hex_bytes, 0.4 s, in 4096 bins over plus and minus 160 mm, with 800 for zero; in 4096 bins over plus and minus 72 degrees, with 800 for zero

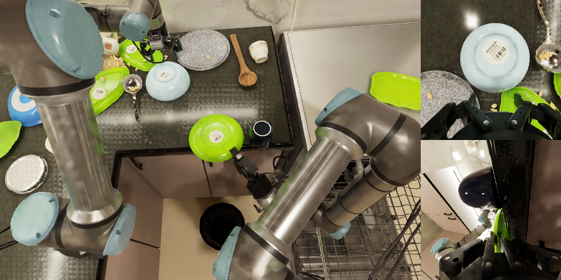R 20 777 343, -58 -43 69, -28 90 33, 10. L -231 764 740, 0 100 0, -99 0 -12, 88. Camera 794, -6 89 45, 100 7 0

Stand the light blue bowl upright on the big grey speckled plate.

68249C88A899763801FFF9018028048007FD80100C
